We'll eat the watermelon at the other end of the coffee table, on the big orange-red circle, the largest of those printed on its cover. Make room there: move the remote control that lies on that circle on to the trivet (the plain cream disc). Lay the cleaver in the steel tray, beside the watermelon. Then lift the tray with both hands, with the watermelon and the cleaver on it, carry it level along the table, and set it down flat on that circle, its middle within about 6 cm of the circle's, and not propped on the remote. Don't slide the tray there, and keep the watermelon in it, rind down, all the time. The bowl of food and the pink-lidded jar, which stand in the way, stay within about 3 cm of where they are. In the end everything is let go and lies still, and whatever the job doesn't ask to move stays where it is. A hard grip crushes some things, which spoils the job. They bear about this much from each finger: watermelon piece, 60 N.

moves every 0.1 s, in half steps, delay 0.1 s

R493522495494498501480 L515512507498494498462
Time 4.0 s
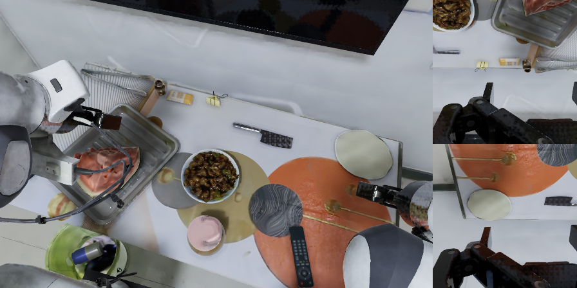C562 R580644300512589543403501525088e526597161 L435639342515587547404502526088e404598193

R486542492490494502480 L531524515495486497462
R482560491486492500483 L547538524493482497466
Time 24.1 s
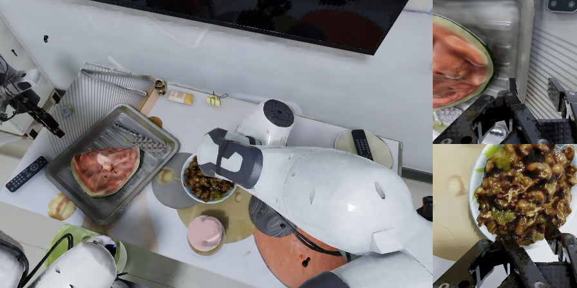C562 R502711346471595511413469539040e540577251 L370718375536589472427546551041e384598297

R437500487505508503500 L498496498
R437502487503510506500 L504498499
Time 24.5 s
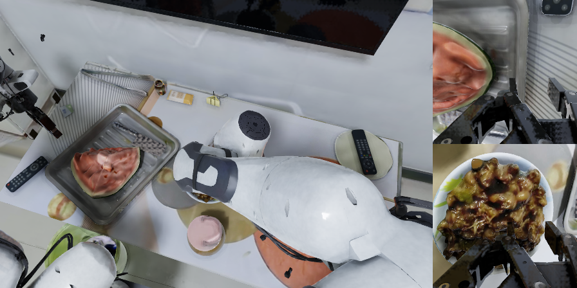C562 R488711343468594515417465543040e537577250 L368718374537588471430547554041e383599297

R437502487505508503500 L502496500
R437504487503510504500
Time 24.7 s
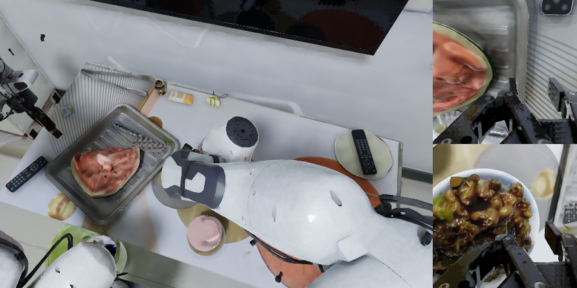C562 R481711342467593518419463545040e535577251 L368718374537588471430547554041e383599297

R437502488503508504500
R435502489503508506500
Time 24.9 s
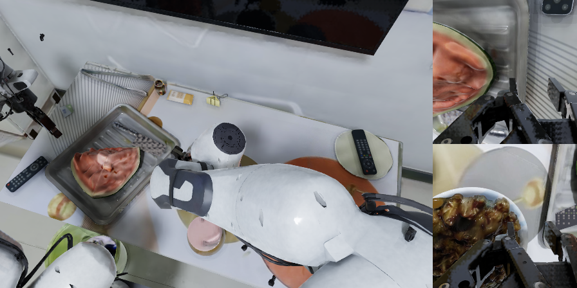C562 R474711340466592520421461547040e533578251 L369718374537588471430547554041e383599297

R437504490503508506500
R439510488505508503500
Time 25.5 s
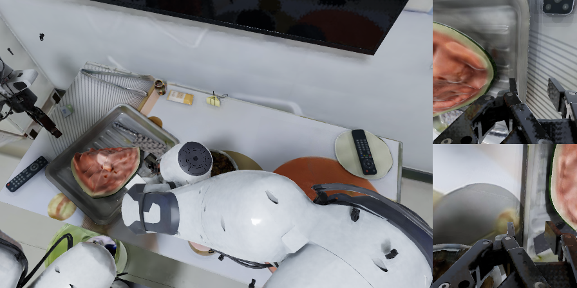C562 R455713337464590526427456551040e526581255 L369718374538588471430547554041e383599297

R475514496502504502500
R481512497
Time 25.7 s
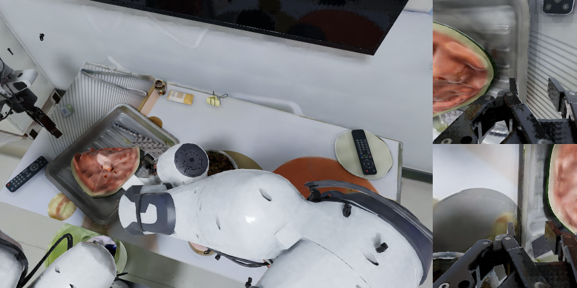C562 R453714337463589526428455552040e525582256 L369718374538588471430547554041e383599297

R487508498502504500500
R492506501
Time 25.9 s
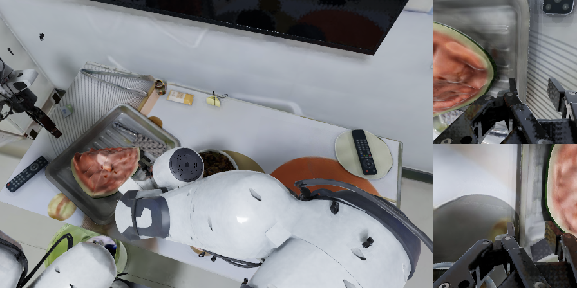C562 R450715336463589527429454553040e523583257 L369718374538588471430547554041e383599297

R494508499
R492510499500502502500
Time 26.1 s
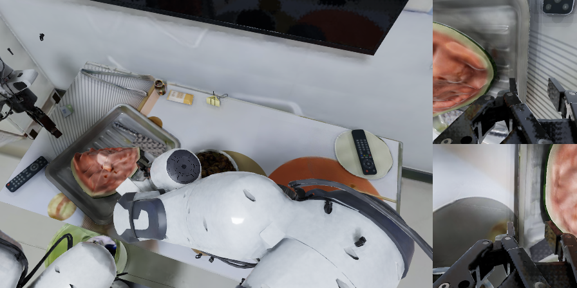C562 R449716336463589528429454553040e522583257 L369718374538588471430547554041e383599297

R492510499
R491510497
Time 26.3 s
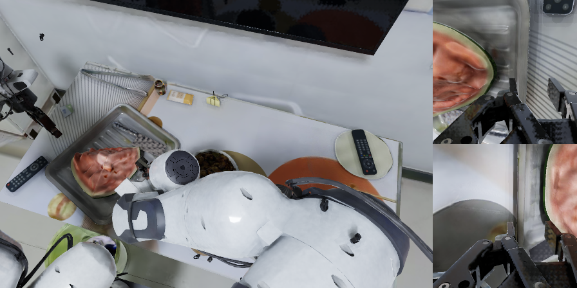C562 R448717336463588528430453554040e522584258 L369718374538588471430547554041e383599297

R498504498
hold
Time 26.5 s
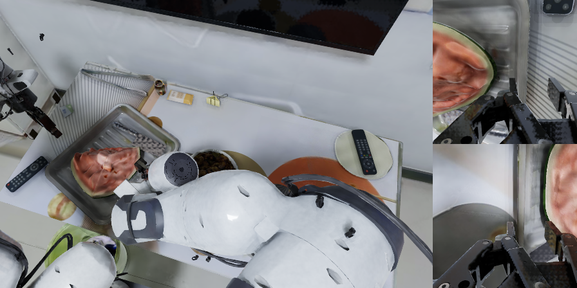C562 R447718336463588528430453554040e521585259 L369718374538588471430547554041e383599297

R504500501
hold
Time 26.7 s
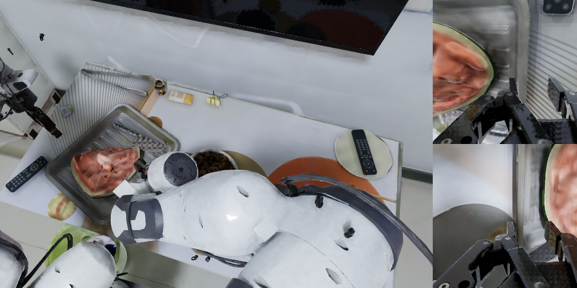C562 R447717336463588528430453554040e521585259 L369718374538588471430547554041e383599297

hold
hold
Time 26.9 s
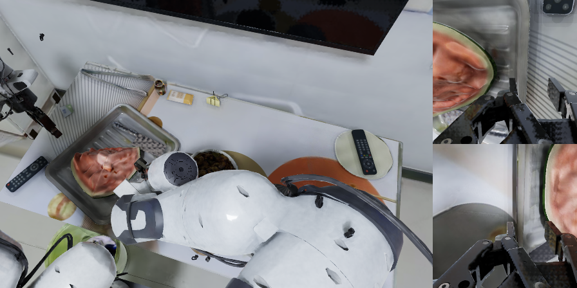C562 R447718336463588528430453554040e521585259 L369718374538588471430547554041e383599297

hold
hold
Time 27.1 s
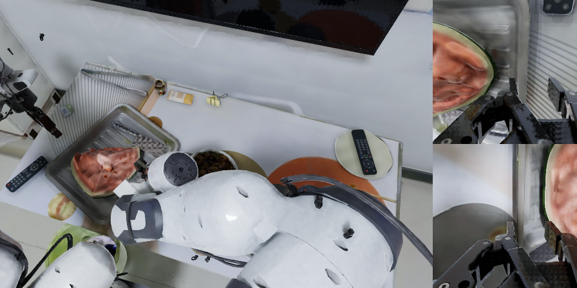C562 R447717336463588528430453554040e521585259 L369718374538588471430547554041e383599297

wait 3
R492520501 L509520492
R483540505500502500500 L516538487
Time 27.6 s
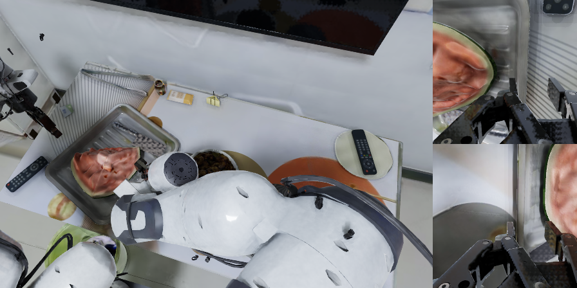C562 R447718336463588528430453554040e521585259 L369718374538588471430548554041e383599297

R476552512 L520550484500502502500
R478544516 L516544487
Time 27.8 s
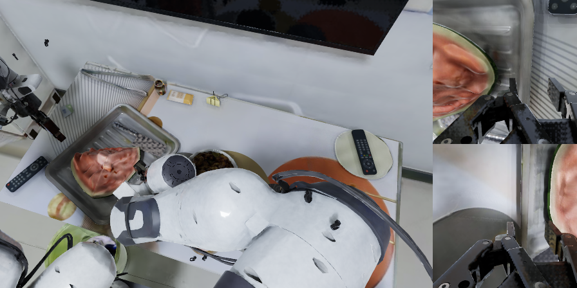C562 R445723336463589528430454554040e519588262 L371723372538588471431548554041e383599297

R484530515 L510534490
R490516510 L505522495
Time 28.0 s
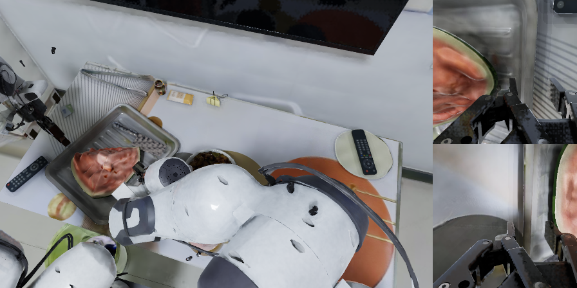C562 R443727337463589529430453555040e516591265 L373726371537588470431548554041e383600297

R491518508502502500487 L503520495500500500487
R491516508502502500487 L504518497500500500487
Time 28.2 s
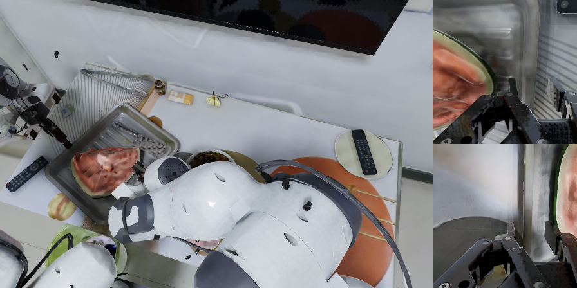C562 R443728338463589528430454555040e516592266 L374728370537588471431548554041e383600298

R491518508500500500490 L506520497500500502490
R493512507 L502514500
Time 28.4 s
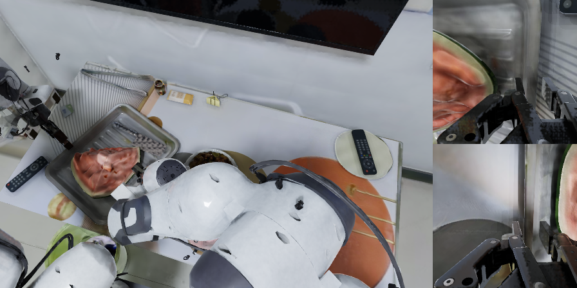C562 R442730338464589529430454555027e514594267 L374730369538588470431548554028e382600298

R495510507 L502512498
R493512505 L502512498
